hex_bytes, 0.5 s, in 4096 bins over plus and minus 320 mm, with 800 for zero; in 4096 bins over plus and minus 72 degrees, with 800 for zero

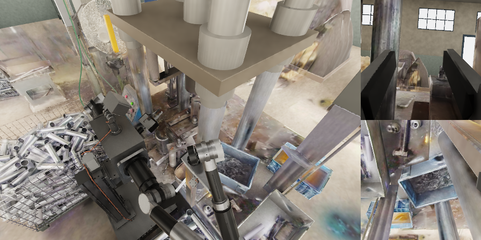R 97 691 311, 22 96 18, -62 -1 79, 82. L -159 935 968, 69 -37 62, 64 -9 -76, 33. Camera 1238, 0 73 69, 100 0 0

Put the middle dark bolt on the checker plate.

8008008008008008000106E886DA1792255F85A97C
